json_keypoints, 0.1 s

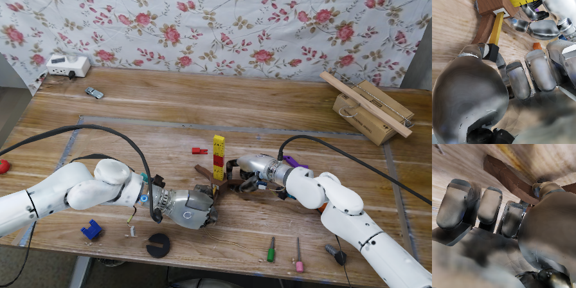R 534 -45 34, -14 69 -71, -98 -20 0, 11, tips 34 -148 240, 32 -169 241, 29 -143 144, 51 -138 138, 63 -148 117. L 441 15 60, 65 -32 -69, -34 -93 12, 12, tips -38 158 226, -40 182 227, -14 157 133, 6 159 130, 23 168 117. Camera 36 -36 891, 60 4 -80, 6 -100 0
{"right": {"points": [550.9, -128.5, 118.7, 549.2, -42.2, 33.8, 518.4, -48.6, 33.8], "thumb": [34.0, -148.1, 240.2], "index": [32.3, -168.7, 240.6], "middle": [28.6, -142.8, 144.4], "ring": [50.8, -138.5, 137.7], "little": [63.1, -148.3, 117.0]}, "left": {"points": [363.3, 53.5, 143.0, 435.6, -0.2, 62.1, 446.6, 30.1, 58.3], "thumb": [-38.5, 158.2, 225.7], "index": [-39.5, 181.6, 226.7], "middle": [-14.1, 157.2, 132.9], "ring": [5.7, 159.4, 129.9], "little": [23.5, 168.4, 117.1]}}

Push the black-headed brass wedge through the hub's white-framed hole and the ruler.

{"right": {"points": [550.9, -128.5, 118.7, 543.6, -43.4, 33.8, 524.0, -47.5, 33.8], "thumb": [34.0, -148.0, 240.3]}, "left": {"points": [375.1, 49.7, 143.9, 449.8, 1.7, 62.5, 456.5, 20.4, 60.2], "thumb": [-38.7, 157.8, 225.9], "index": [-39.4, 181.3, 226.6], "middle": [-14.1, 157.3, 132.8], "ring": [5.7, 159.3, 130.0]}}
